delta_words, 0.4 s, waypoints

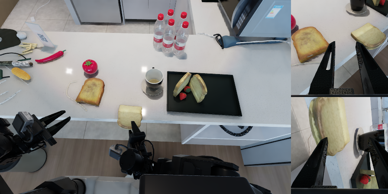R -58 630 168, -31 34 89, 23 -88 41, 56. L -287 510 178, 65 26 71, 74 0 -67, 30. Camera 693, 0 89 45, 100 0 0

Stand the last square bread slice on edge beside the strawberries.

R right 6 down 48 near 17 tipaway 13 ccw 2 tipright 12 close 11 L tipaway 0 open 1
